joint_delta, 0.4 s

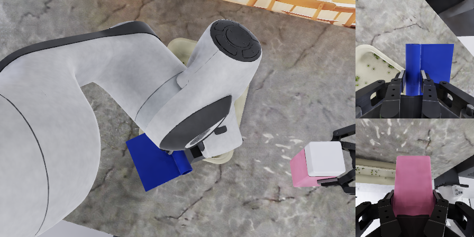R joints -1 21 -19 -122 45 92 -20, 439 -206 160, -29 78 -55, -94 -35 -1, 56. L joints -26 -4 2 -142 7 125 64, 383 76 172, -16 18 -97, -66 71 24, 25. Camera 173 3 871, 35 12 -93, 33 -95 0

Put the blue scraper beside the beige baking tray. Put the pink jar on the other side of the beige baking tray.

R501500500500499499501460 L492577491599472469433475
